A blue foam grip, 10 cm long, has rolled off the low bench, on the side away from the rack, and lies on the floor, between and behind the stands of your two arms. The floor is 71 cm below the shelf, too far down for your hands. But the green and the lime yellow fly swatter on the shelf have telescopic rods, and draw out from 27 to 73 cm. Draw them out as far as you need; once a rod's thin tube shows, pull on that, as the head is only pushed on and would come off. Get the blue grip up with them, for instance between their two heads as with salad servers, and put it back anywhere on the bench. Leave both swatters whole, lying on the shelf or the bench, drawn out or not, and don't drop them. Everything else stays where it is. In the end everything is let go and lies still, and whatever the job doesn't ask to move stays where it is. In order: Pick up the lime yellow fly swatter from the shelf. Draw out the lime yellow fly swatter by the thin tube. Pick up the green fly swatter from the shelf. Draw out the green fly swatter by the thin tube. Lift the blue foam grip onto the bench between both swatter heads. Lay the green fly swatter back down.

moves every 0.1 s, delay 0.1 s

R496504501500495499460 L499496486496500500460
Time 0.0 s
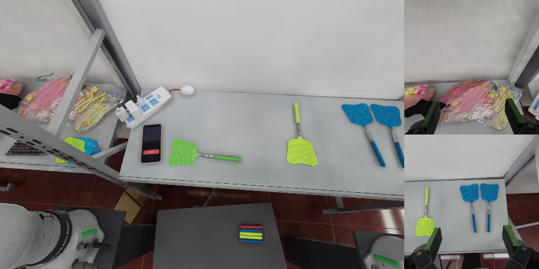C564 R653562313504586551600500493091e628524163 L348564336504555584600503493091e390533174

R492509502500490497460 L498493471493500500460
R489513503500485496460 L496488458490500500460
R487515504500483495467 L495480450490500500468
R487515505501482495477 L496477447490500500478
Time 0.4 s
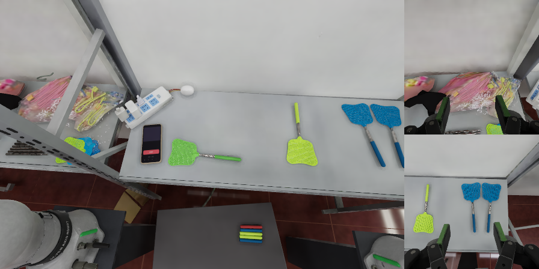C564 R650565313501586550600498503059e630524163 L347565328504562578600503493058e396536173

R491512505501485496487 L500480458493500500487
R492512505501485496500 L501481459492500500500
R492512506501484495500 L501483458491500500500
R490513506502482495500 L500482453489500499500
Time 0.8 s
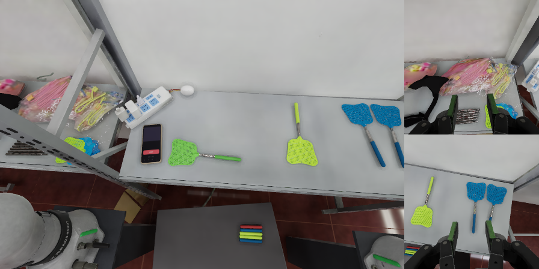C564 R646569314496587550598494517045e635524163 L346561316504569572600503492046e406542170

R492511506502486496500 L499483461491500500500
R491512506502485496500 L498482459491500500500
R491512506501484495500 L498483457490500500500
R490513506501482494500 L498483452488500500500
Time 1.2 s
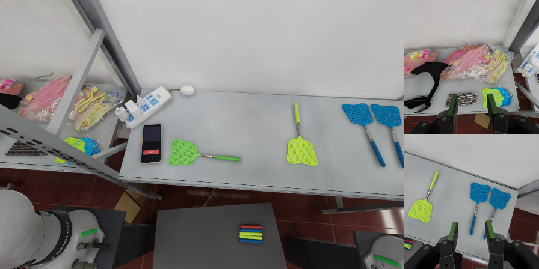C564 R643573315493587549595491531045e639523164 L345557304504576565600502492046e411544169

R492511506501486496500 L498484459491500500500
R491511506502485496500 L500483458490500500500
R491512506502484495500 L503482456489500500500
R489514506502482495500 L505481451488500501500
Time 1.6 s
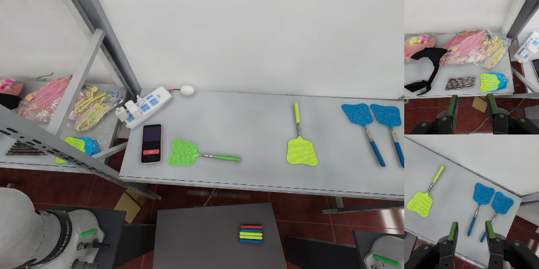C564 R640576316489588547589487544045e643522165 L344554293504582557600500492046e414545170

R491511505502486496500 L504482460490500501500e511497504
R491512506501485496500 L508481460490500501500e513497505
R491512506501484495500 L513481459489501501500
R490513507502482495500 L517479455487501501500
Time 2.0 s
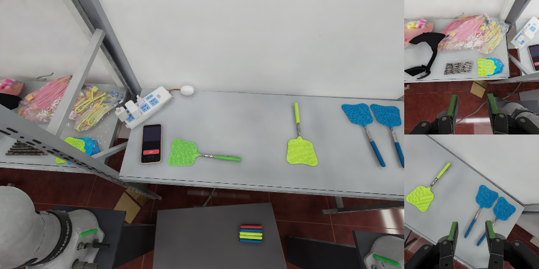C564 R637580316486588545581484556045e648520168 L346550281504587548600500493046e417545171

R491511506502486496500 L514481464490501501500
R491512506502486496500 L519479466490501501500
R490512506502484496500 L524479467489501501500
R489514506502482495500 L530477465488501501500
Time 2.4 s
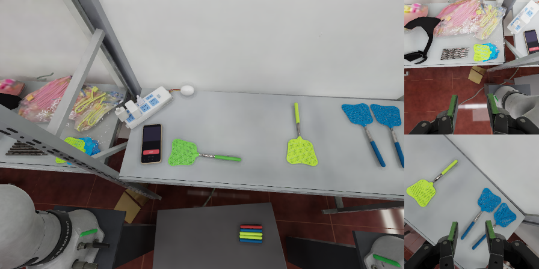C564 R634583317483589543572482567045e651519171 L352546271503592539600500492046e421544172

R491511506501486496500 L525479472491500500500
R491512506501486496500 L529479475492500500500
R491512507501484496500 L534479477492500499500
R490513507502482495500 L541477477491500499500
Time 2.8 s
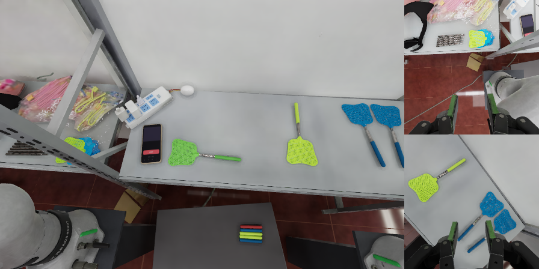C564 R631587318481590539561480576045e655517174 L359541263502596529600501491046e423543173

R492510507502486496500 L534479482493499499500
R491510507502486496500 L536480483494499499500
R491511507502485496500e516493519 L539482483494499499500
R490513508502482495500e518493521 L545481481493499499500e514499507
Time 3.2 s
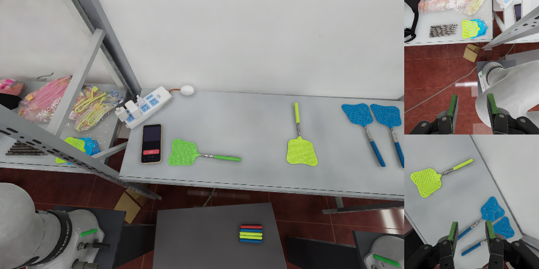C564 R628591319479591536549477584045e658515178 L369537258501598521600501491046e426543175

R491510507501485497500 L538484485495499499500e513499506
R490510507501485497500 L540486485496499499500
R491510508501485496500 L543488485497499499500
R491510510502483495500 L549489484
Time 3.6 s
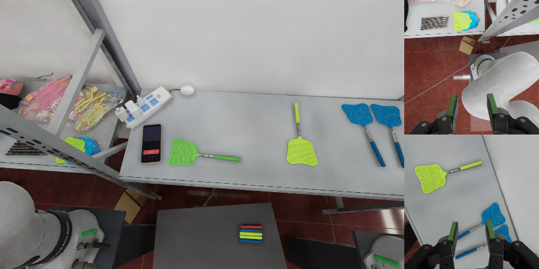C564 R624595319477592533535477591045e662513183 L380534255501599515600500491046e430543177

R493508510502486496500 L541491487499499500500
R493508510502485496500 L542493487
R492509510501484496500 L545496488
R491511510501483495500 L550498488
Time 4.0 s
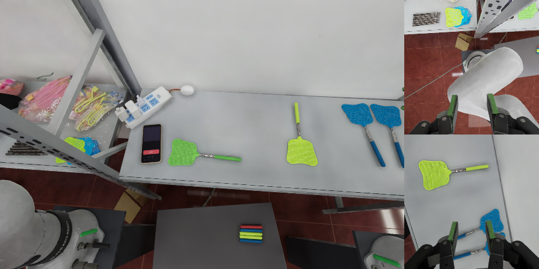C564 R621599320476593529521476595045e664511188 L391532252501599514600500491046e434546177

R493508510501486496500 L542498490
R492509510502486496500 L543501491
R492509510502485496500 L545503492503498499500
R491511510502483495500 L550505493504499499500
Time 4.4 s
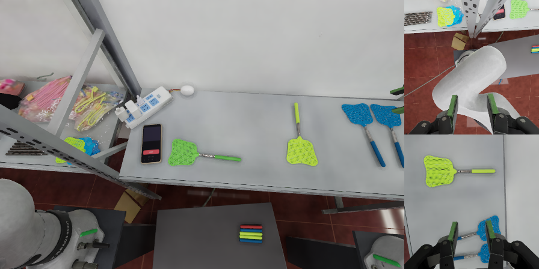C564 R618602320476594525507476597045e665508194 L403533250501599514600500491046e438551178

R493509510502486496500 L541505493504499499500
R493509511501485496500 L542506493504499500500
R492510511501484496500 L545508493504498500500
R491511511501483496500 L550509494505498500500
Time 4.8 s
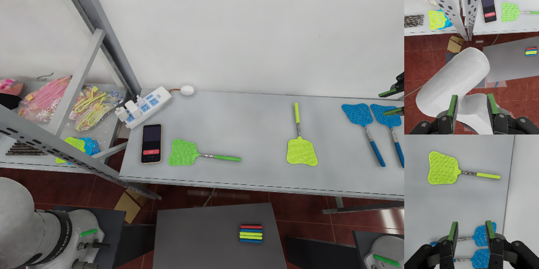C564 R615606321476595521492476597045e665506200 L415535249502599517600500491046e442557178

R493509510502486496500 L541508494504498500500e507525499
R492510511502486496500 L542508494505499500500e506526498
R492510511502484496500 L544509494505499500500
R490512511502482495500 L549510493505499499500
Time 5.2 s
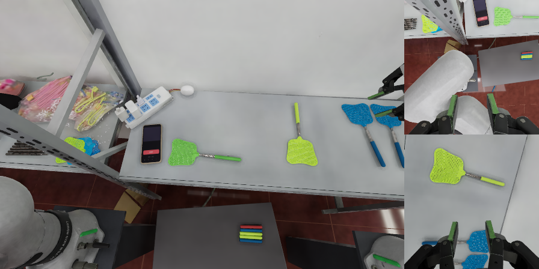C564 R612610322476596518478477595045e665504207 L427537248502598521600500491046e445564179

R493509510502486496500 L539508494504499500500
R490512511501483495500 L538507494504498500500e502520499
R488516512501479494500 L538507495503498500500e479514483
R484519513501475493500 L530505495
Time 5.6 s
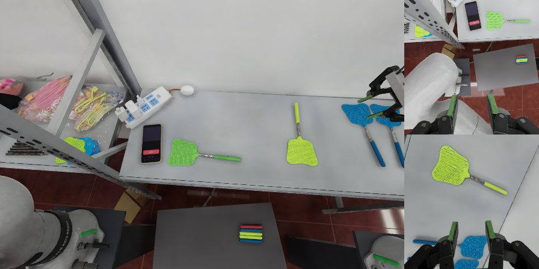C564 R609614323478597514461478590045e664502214 L438540247502597525600500492046e446570178

R482522514501473493500e483491546 L520503494
R482523515501472492500e478491546 L509500494
R482524516501471492500 L505498497e475497483
R483524516502471492500 L505498499e475496484
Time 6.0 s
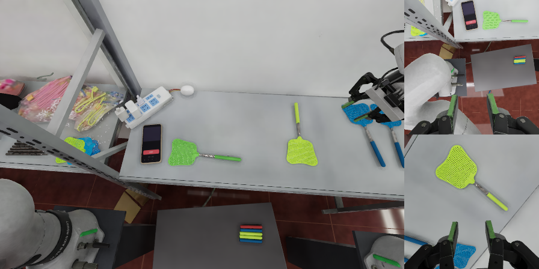C564 R602621324481598507437483576045e659500225 L441541246501597525600500493046e442571175

R483524517502471492500 L505498500
R482523516501472492500 L504499500
R481523516501472492500 L503498501
R480523516501472492500 L503498502e476492487
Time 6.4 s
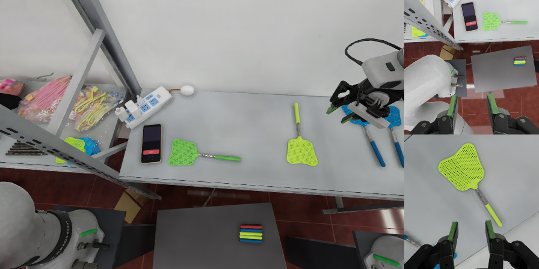C564 R597628325488599502417488555045e649498236 L442541245501597526600501492046e438571173

R482522516501474493500 L503498503e473491486
R487517515501480494500 L502499502
R490514515502483495500 L502499500
R492511514502485496500 L501498500
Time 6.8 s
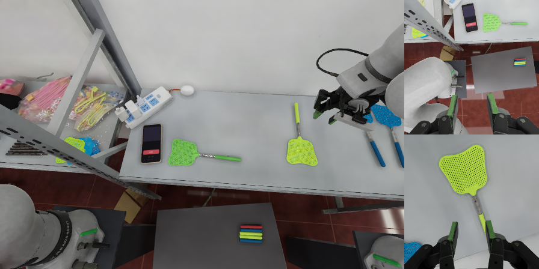C564 R592634327494600500406494535045e636498242 L442541246501596526600501492046e434571171

R492510512502486497500 L501498501e471489487
R493508511501488497500 L502498502e469489487
R494506510501491498500 L501498501
R494505510501491498500
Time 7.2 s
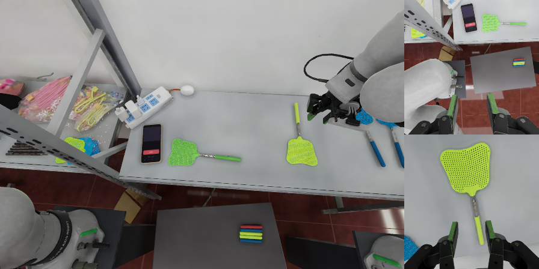C564 R590637329498600499403498523045e626498244 L443541246502596527600500492046e430570169

R493505509501491498500 L499498500
R492505508501491499500 L499498501e470488490
R492504506501492499500 L499498502e467488490
R493502506501495500500
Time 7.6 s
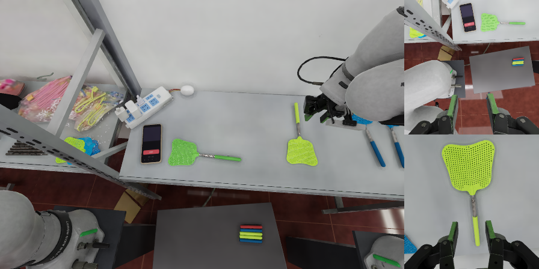C564 R589639330500600499401500515045e620499244 L443541246502596527600500493046e425568167

R494500505501497501500
R495499505
R495498504
R495498504
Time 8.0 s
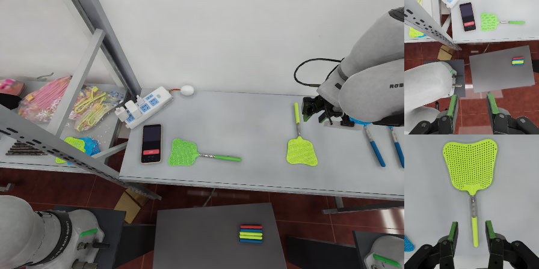C564 R589640330502600499401502513045e617500244 L443540245503597526600499492046e420566165

R495497504
R495497504
R495497504
R495498503
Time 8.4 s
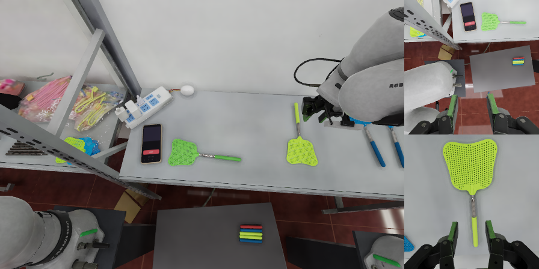C564 R589640330502600499401502513045e617500244 L443540246502597525600500493046e419565165

R495498503
R496498503
R496498502
R496498502
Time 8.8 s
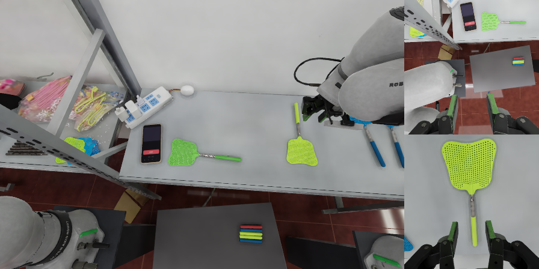C564 R589639330501600500401501513045e617500244 L443540246502597525600500492046e419565165

R497499502
R497499501
R498499501
R498499501
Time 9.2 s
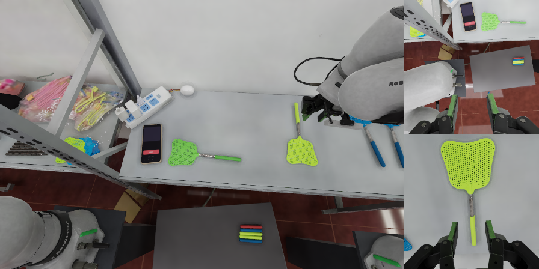C564 R588639331500600500401500513045e617500244 L443540246502597525600500492046e419565165

R498499501
R498499501
R498499501
R498499501
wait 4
R500505501 L509510500503503503518
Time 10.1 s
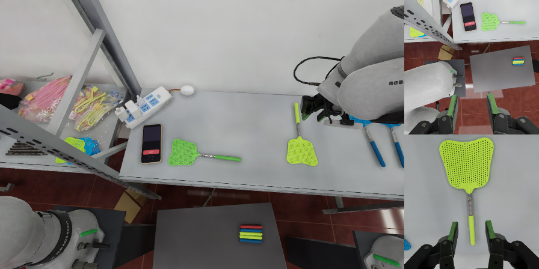C564 R588639331500600500401500512045e616500244 L443540246502597526600500492046e419566165

R501509502 L517519499506505507518
R502514502 L527530499509508510515e472528490
R504517503500499498500 L533539498512511512506e451528486
R505518504 L533542497512511511500
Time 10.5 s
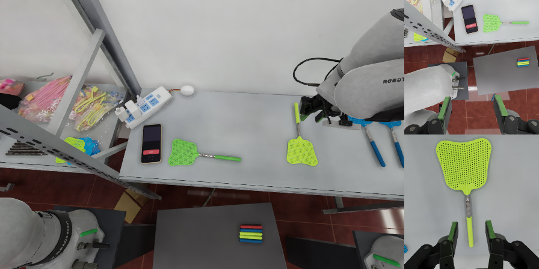C564 R587642331498600500401498512045e614501245 L448544246494595532599510488064e414568164

R504519505e484508512 L532545495511512510500
R504520506e487508515 L531545497510512509500e445517493
R504519506 L530543500510510509500e455514496
R504518505500499499500 L530544502509510509500
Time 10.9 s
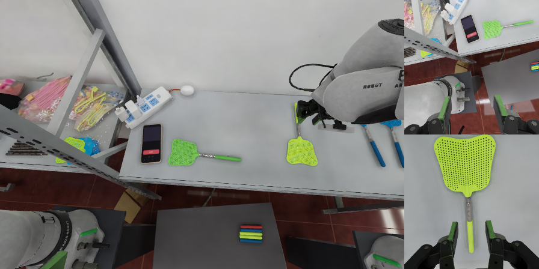C564 R588647332499600500401499512045e609503248 L458555244487589544595524478064e401573161

R503518504 L531544503509510510500
R502518504e494508515 L530542505509509510500e479508500
R502518503e496508517 L530542506510508510500e481505500
R502518503 L529543504509509510500
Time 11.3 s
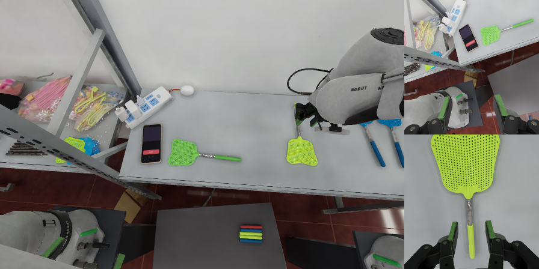C564 R587652332499600500401499511045e607505252 L468565243482581556588538473064e393576161

R504516503 L528542502507509510500
R503516503 L529541502507509510500e486490501
R501517502e500507517 L530541503508509511500e488484501
R501517502e502507518 L530540502507508511500
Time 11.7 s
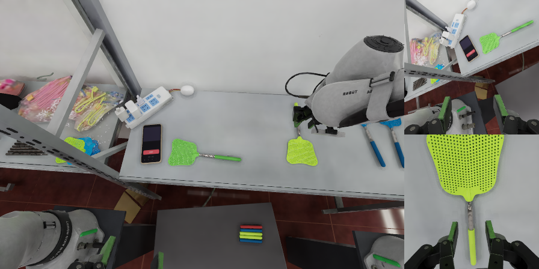C564 R588656333499600500401499512045e606507256 L477576243481572567580551469064e390578161

R502517502 L529539500507508512500
R504515502 L529537501507508513500e502475501
R503514502 L529535503508507512500e505473501
R502513501e505506515 L529537503508507513500
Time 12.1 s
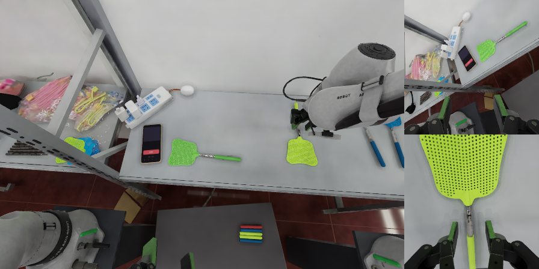C564 R588661333499600500401499512045e607508260 L487587242480562576571563467064e389576162

R502513501e508505515 L529538501508507513500
R503511501 L527536502508507513500e516474501
R504507501 L529535505509506513500e522476501
R502504500 L530536506509506513500
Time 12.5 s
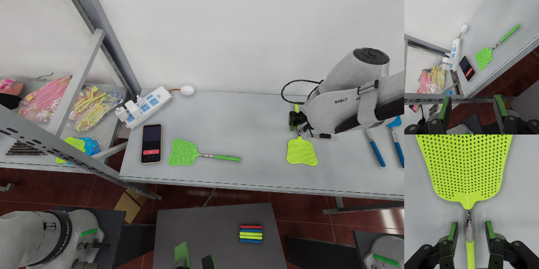C564 R588664333499600500401499510045e608510263 L496597240482550585559574468064e391573161

R501503500e510500507 L530536506507505513500
R501502499e512500507 L530535507508505513500e534489501
R502502500 L531535509509506513500e536494502
R504501500 L530535509509505513500
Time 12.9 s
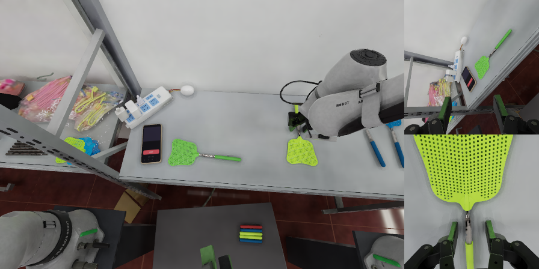C564 R588664333499600500400499510045e610510264 L506607239486540591546584471064e397572161

R503500500 L530536508509505513500
Re511499504 L530536509510505513500
Re512499504 L530534510511505513500e537507504
R502500499 L531534511512506513500e539509505
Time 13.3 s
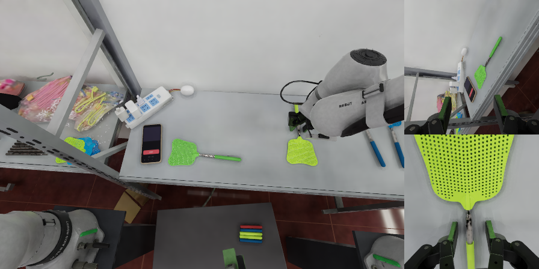C564 R588665333499600500400499510045e611510266 L515618237491530595533591475064e404573162

R503499499 L531535512513506513500
R502499498 L530535512511505513500
R501499498 L530535513511505513500e540516509
R502499498e509498502 L532534515512505512500e541520511
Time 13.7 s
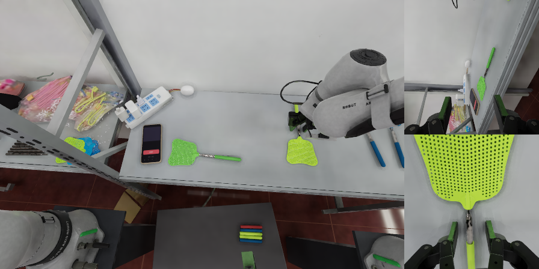C564 R588665333499600500401499510045e614510267 L525628235498519598520596482064e413576163

R503499498e511498502 L530534517512504511500
R504499499 L530536519511504510500
R504498499 L530535521511503510500e541526516
R503498498 L525529521511502508500e538521515
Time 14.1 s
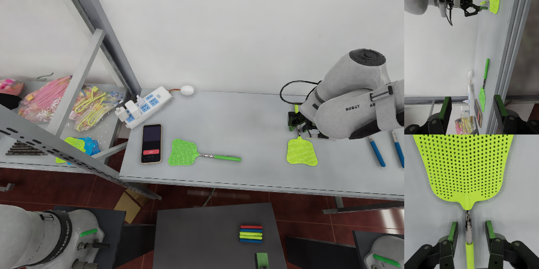C564 R588665334499600500401499510045e615510267 L534638235504511599509599488064e421579165

R502498497 L521528522509501507500
R502499497 L517524522507500506500
R502499498 L514521522507499505500
R503499498e509498501 L511518521507499504500e528510515
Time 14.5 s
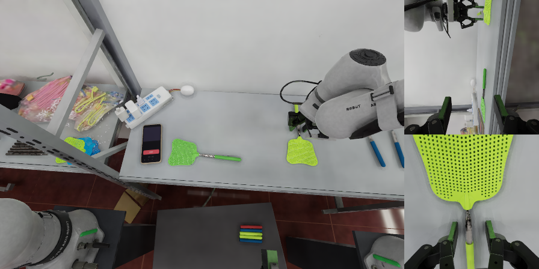C564 R588665334499600500401499510045e616510268 L540644236508507599504600493064e429582168

R503499498e510498501 L509516521507498504500e528506515
R504499498 L505515521505497503500
R504499498 L502513521504495503500
R503499498 L499510521503495503500
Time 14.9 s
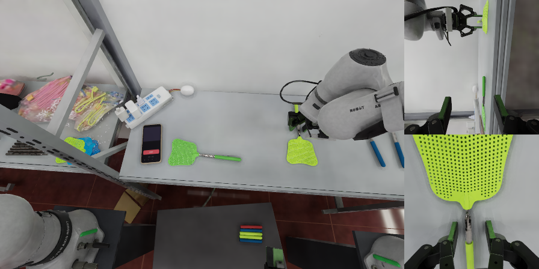C564 R588665334499600500401499510045e617510268 L545648236512503599503600497064e433584170

R502499497 L498510520504495503500e522498513
R502499497 L498510520504495503500e523498513
R503499497 L496510520503495503500
R503499498 L494507519502494503500
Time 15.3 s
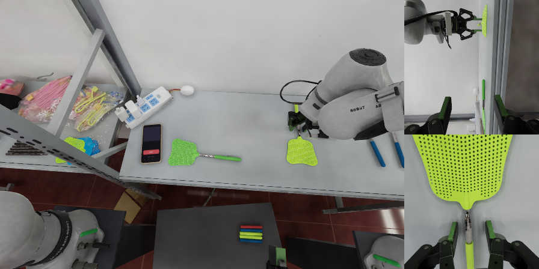C564 R588665334499600500401499510045e617510268 L547650237513501599502600499064e436584172

R504499498 L491504519502494503500
R504499498 L490503518502494503500
R503499498 L489503518502494503500
R503499498 L489503518502493502500
